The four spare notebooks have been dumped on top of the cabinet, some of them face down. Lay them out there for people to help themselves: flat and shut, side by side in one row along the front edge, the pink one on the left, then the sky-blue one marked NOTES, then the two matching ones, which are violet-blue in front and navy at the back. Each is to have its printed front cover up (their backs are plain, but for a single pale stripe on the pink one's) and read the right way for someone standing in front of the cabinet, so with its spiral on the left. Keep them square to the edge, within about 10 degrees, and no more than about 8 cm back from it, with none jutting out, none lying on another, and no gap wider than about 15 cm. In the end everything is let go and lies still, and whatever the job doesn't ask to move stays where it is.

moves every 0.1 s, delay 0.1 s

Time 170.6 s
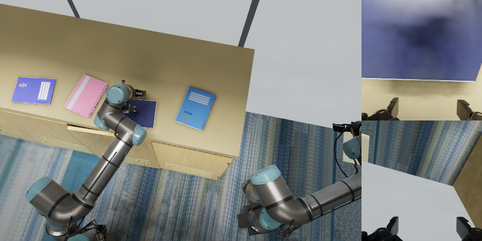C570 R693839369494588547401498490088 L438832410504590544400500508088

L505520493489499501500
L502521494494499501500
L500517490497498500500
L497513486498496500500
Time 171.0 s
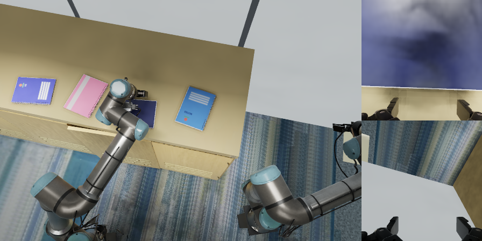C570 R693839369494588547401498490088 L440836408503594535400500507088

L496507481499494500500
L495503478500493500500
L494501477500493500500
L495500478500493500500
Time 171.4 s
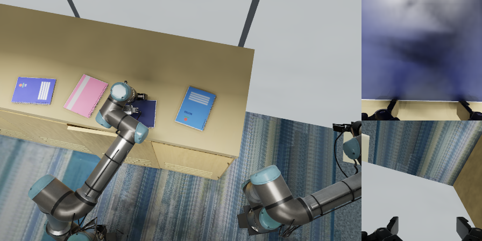C570 R693839369494588547401498490088 L439839404501594534400500503088

L495500478500492500500
L495500477500491500500
L495501477500491500500
L494501476500490500500
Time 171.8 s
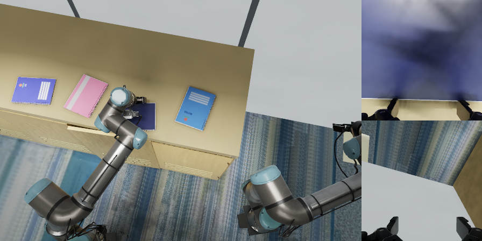C570 R693839369494588547401498490088 L437838399499594534400500496088

L495501481500492500500
L496501480500492500500
L497501480500492501500
L497501480500492501500
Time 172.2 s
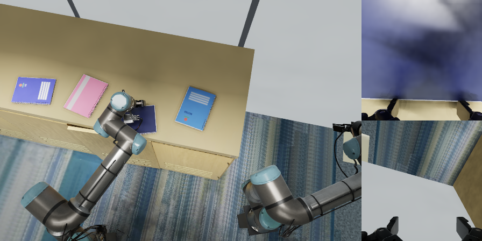C570 R693839369494588547401498490088 L436839394497594534401501489088

L497501480500491501500
L497500481500492500500
L498500486500494500500
L499500490500496500500
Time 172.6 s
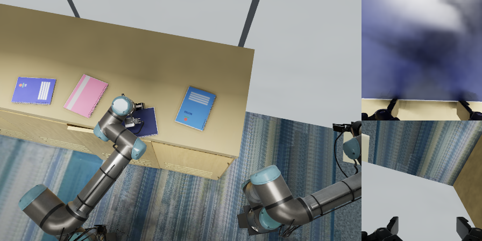C570 R693839369494588547401498490088 L435839389494594534402500482088

L500495496499498500490
L500489500499499500490
L500484502502497493476
L501480504505495485476
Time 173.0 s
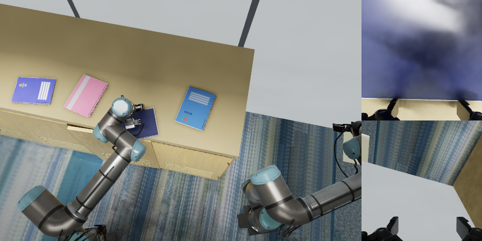C570 R693839369494588547401498490088 L435837387493594534402500480083

L501479505507493478470
L501476505509492473471
L501481503507494479484
L500487502505496485485
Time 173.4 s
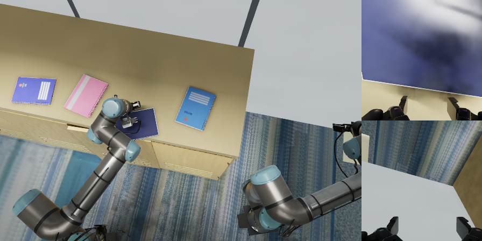C570 R693839369494588547401498490088 L435832389506592539405517475057

L500492501503498492500
L500496500501499496500
hold
hold
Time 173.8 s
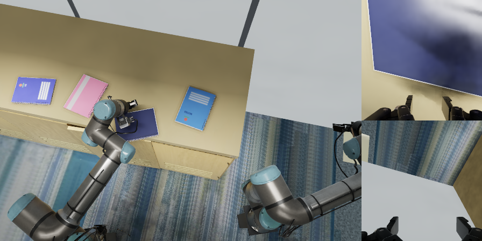C570 R693839369494588547401498490088 L435830389514590542407526474048

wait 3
L499499498501499498500
L496496492502498495500
L491491481504496489500
L485487468507494483500
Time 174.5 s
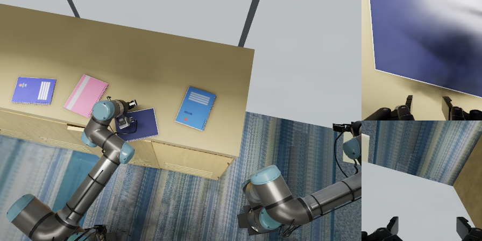C570 R693839369494588547401498490088 L435829388515589543408529473048

L479484454509493476500
L473483441510492471500
L468484430511492467500
L465488422512492465500
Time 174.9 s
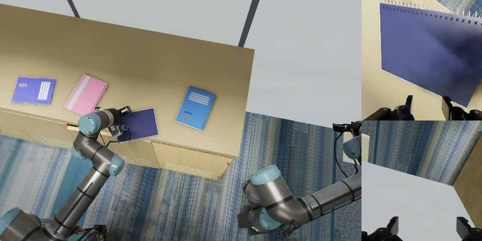C570 R693839369494588547401498490088 L431825378528582550416546471048

L464492417512493465500
L464498417511495466500
L467503421510497469500
L472506432508498474500
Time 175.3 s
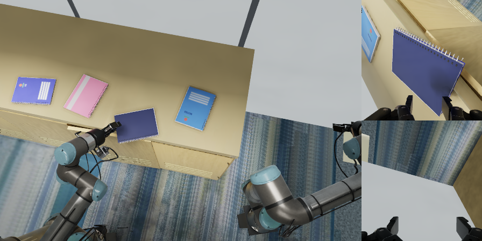C570 R693839369494588547401498490088 L423823359546565560435571472048

L479506448506499481500
L486505466504500488500
L492504480502500493500
L496503490501500497500
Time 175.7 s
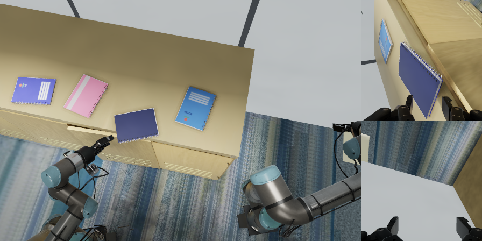C570 R693839369494588547401498490088 L417824345556552564450583476048

L498502495
L499501498
hold
hold
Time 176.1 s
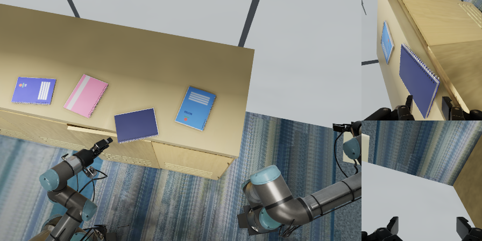C570 R693839369494588547401498490088 L416824343557551564451584477048

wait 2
L502506501503501492500
L504511503506502485500
L506515504509502478500
L507517505511503473500
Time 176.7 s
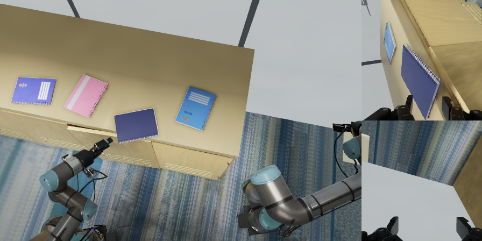C570 R693839369494588547401498490088 L417825344560546565456587479048

L507518505513503471500
L506519504513503470500
L505519503513503470500
L505519502513504469500
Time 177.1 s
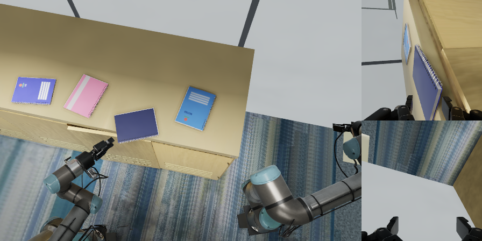C570 R693839369494588547401498490088 L419829346570524567477597489048

L507518504510503477500
L509518506507502484500
L508515505504501491500
L511511508502501496500
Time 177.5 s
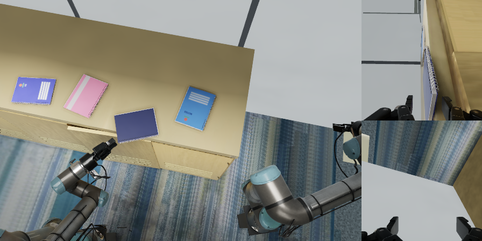C570 R693839369494588547401498490088 L421833347574503567497600499048

L514508511
L516506513
L515503513
L515502513500500499485
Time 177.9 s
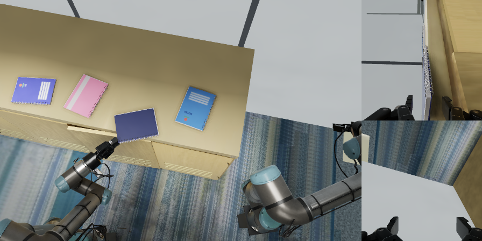C570 R693839369494588547401498490088 L424836349575500567500600500048

L515501513500500499485
L512500510500500500460
L509499507500500500460
L505499504500500500465
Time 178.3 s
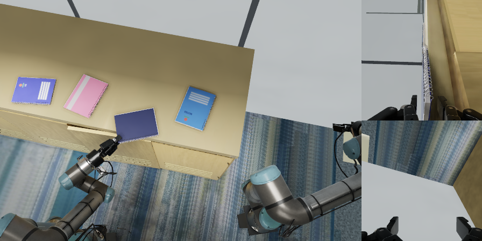C570 R693839369494588547401498490088 L427836352575500567500600500034

L503500503500500500467
L502500502500500500482
L502500502500500500490
L501500501501500500490
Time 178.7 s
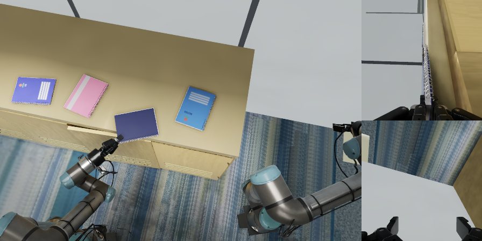C570 R693839369494588547401498490088 L428836353575500567500600500010

L501499501501500500490
L501493501
L501487501
L501481500
L501477500
L500475500
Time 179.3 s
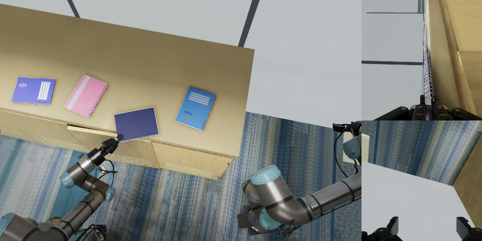C570 R693839369494588547401498490088 L428834353575500567500600500010

L501475502506500505490
L501475505512500511490
L502476507518500516490
L502476509522500519490
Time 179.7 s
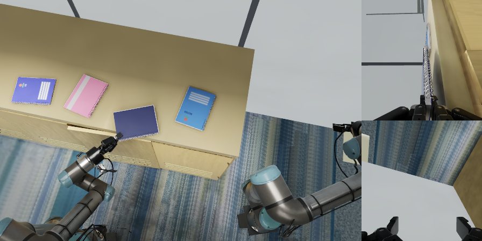C570 R693839369494588547401498490088 L428829354575500567496600504010

L502476509524500520490
L502476510526500521490
L502476510526500522490
L502476510526500522490
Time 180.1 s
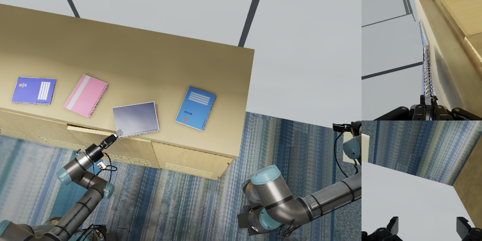C570 R693839369494588547401498490088 L429823356574500567479595522010

L502476510526500522490
L502476510526500522490
L502476510526500522490
L502476510526500522490
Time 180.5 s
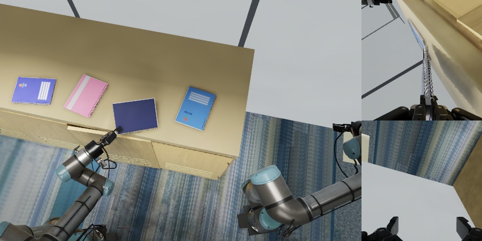C570 R693839369494588547401498490088 L429818359574500567462583542010

L502476510526500522490
L502475510526500522490
L502475510526500522490
L502475510526500522490
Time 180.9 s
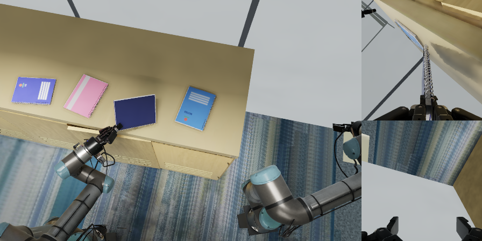C570 R693839369494588547401498490088 L430813361574500567448564557010

L502476510526500522490
L502476510526500522490
L502476510526500522490
L502476510526500522490
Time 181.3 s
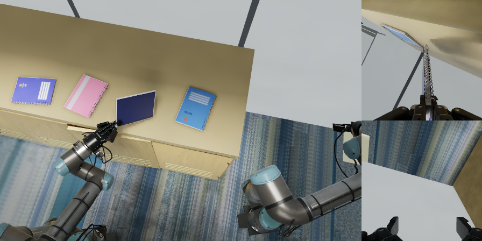C570 R693839369494588547401498490088 L431807363574500567438539568010

L501482507532500528490
L501487505538500533490
L500493503544500538490
L500495502548501541490
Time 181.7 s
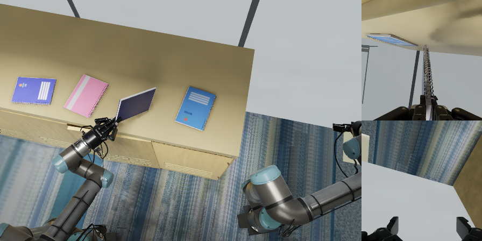C570 R693839369494588547401498490088 L431803365574501567433506574010

L500497501550501543490
L500498500551501544490
L500499500551500544490
L500499500551500544490
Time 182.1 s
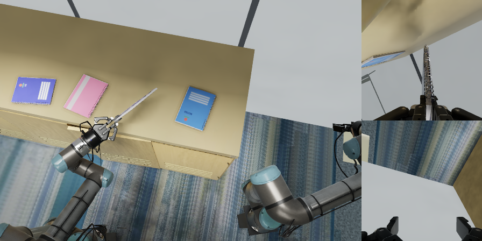C570 R693839369494588547401498490088 L431802365575500567441453566010

L500498500551500544490
L500499500551500544490
L500499500552500544490
L500499500552500544490
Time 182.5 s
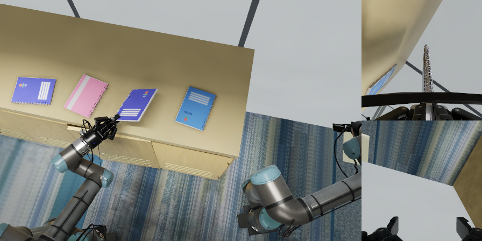C570 R693839369494588547401498490088 L431802366574501567467413537010

L500499500539500533490
L500499500527500523490
L500500500515500513490
L500500500507500506490
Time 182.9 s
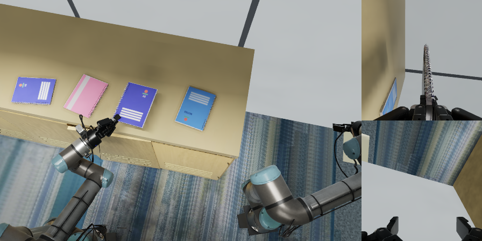C570 R693839369494588547401498490088 L431802366574500567496400505010

L500500500503500503490
hold
hold
L488513510497499502490
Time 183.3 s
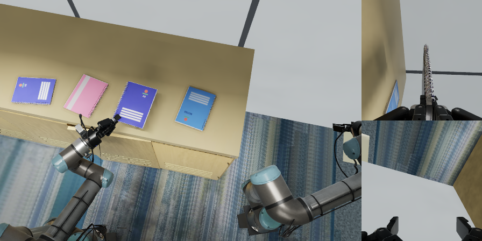C570 R693839369494588547401498490088 L431802366574500567500400501010

L460541530488495505490
L429568547478491507490
L420575549475489507490
L434560538480491505490
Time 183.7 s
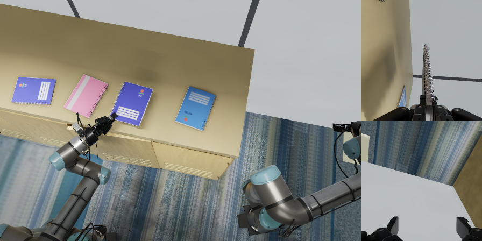C570 R693839369494588547401498490088 L423810371572509569503400509010

L455539524487494503490
L474521512493497501490
L487510506497499500490
L494504503
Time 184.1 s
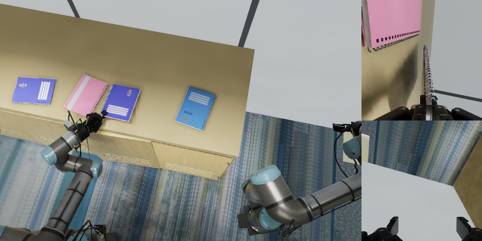C570 R693839369494588547401498490088 L410822378567520571505403523010

L497502502
hold
hold
hold
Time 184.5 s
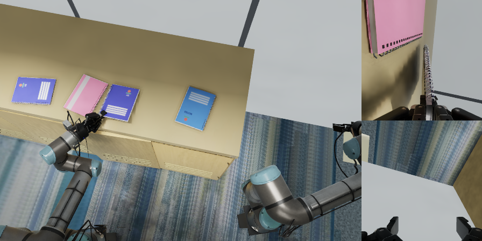C570 R693839369494588547401498490088 L409823379567521571505403523010

L500504500
L500510500
L500510500500500500524
L500510500499500500524
L500507500499500500525
L500505500499500500525
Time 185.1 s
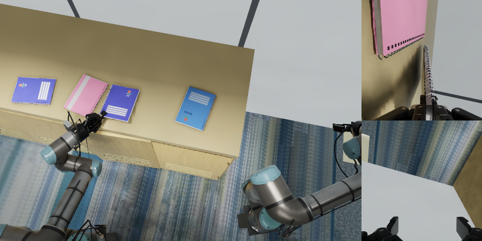C570 R693839369494588547401498490088 L409825379567521571505403523016

L500506500493500502515
L500508500486500503500
L500510499480500505500
L500510499476500506500
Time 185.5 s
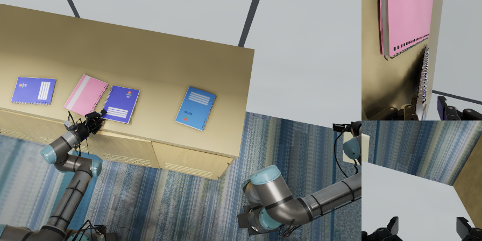C570 R693839369494588547401498490088 L409827379567525570506404528035

L500511498474500506500
L499511498473500507500
L498508492479500505500
L497505486486500504500
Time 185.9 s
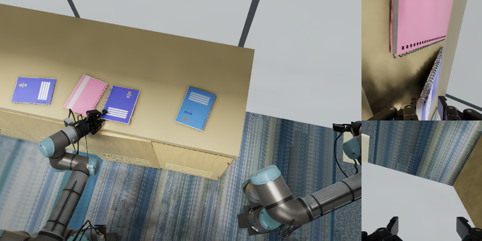C570 R693839369494588547401498490088 L409829379565542563511413548036

L495503481492500502500
L495501479496500501500
L495501478
L495501479
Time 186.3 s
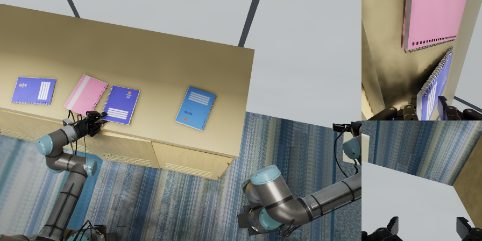C570 R693839369494588547401498490088 L408830375564549559512418555036

L495501481
L496495484499500500515
L497490487500500500515
L498484490495493498534
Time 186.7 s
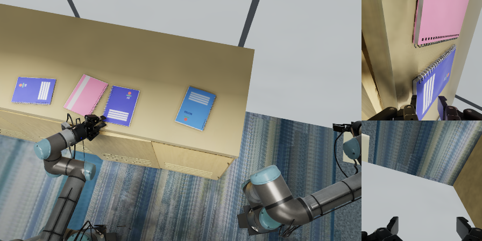C570 R693839369494588547401498490088 L407830371564549559512418556036

L498481492491487495534
L498478494486481493539
L498477495484477492537
L499482496487482493522
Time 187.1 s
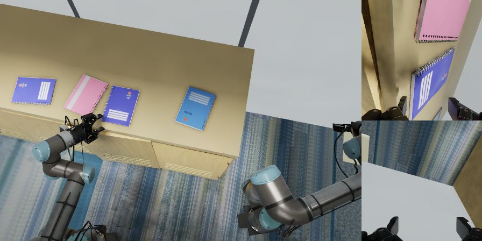C570 R693839369494588547401498490088 L407826369561551561504421562068

L499487497491487495518
L500493498495493497500
L500496498497496499500
L500498499
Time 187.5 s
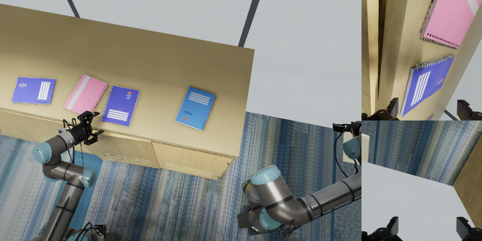C570 R693839369494588547401498490088 L406822368555554564493427568088

hold
hold
hold
hold
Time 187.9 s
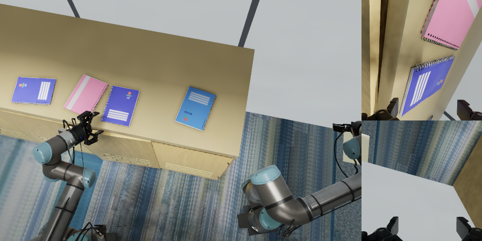C570 R693839369494588547401498490088 L406822368555555564492428569088

hold
L499499502
L496497511498497499500
L490494524494492497500
L481491540490487495500
L472488556486481493500
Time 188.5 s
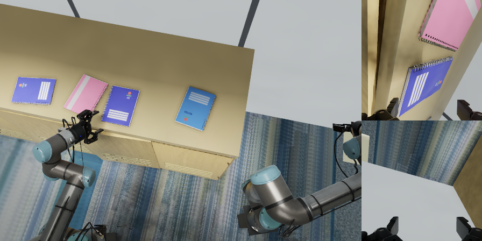C570 R693839369494588547401498490088 L405821370553555564489429570088

L462487570482476492500
L451487582479471490500
L440489592477466488500
L428492597476462487500
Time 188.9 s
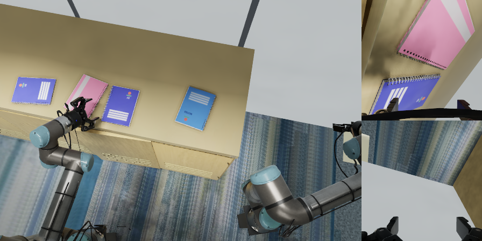C570 R693839369494588547401498490088 L397817386545561565471441575088

L417497600475459486500
L433500576481468489500
L426505574481466488500
L419511571481464488500
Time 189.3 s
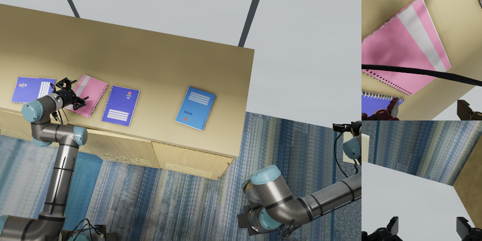C570 R693839369494588547401498490088 L380815408532569565442460571088

L406516573480460487500
L396522571479458486500
L391527565480457486500
L391531555482458487500
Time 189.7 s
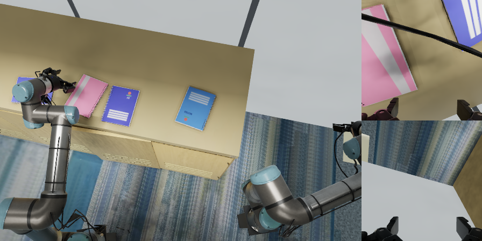C570 R693839369494588547401498490088 L359818425520577561419478554088

L396533545484460488500
L404533534486464489500
L416531525488468491500
L431527518490474493500
